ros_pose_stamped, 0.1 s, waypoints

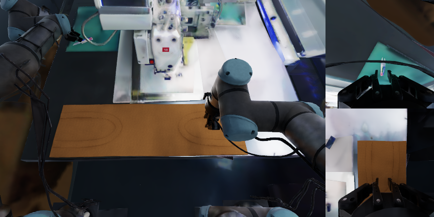R 358 -185 81, 0 1 -100, -100 0 0, 35. L 862 430 45, 29 -50 -82, 87 50 0, 36. Camera 69 0 753, 46 -1 -89, -1 -100 1
right_pose: {position: {x: 0.3585, y: -0.1855, z: 0.0808}, orientation: {x: -0.707, y: 0.707, z: 0.002, w: 0.002}}
right_gripper: {position: 0.0345}
left_pose: {position: {x: 0.8624, y: 0.4300, z: 0.0452}, orientation: {x: 0.476, y: 0.826, z: -0.152, w: 0.260}}
left_gripper: {position: 0.0357}

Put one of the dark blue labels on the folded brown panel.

right_pose: {position: {x: 0.3586, y: -0.1854, z: 0.0808}, orientation: {x: -0.711, y: 0.703, z: 0.002, w: 0.007}}
right_gripper: {position: 0.0343}
left_pose: {position: {x: 0.8639, y: 0.4290, z: 0.0523}, orientation: {x: 0.480, y: 0.824, z: -0.151, w: 0.260}}
left_gripper: {position: 0.0361}
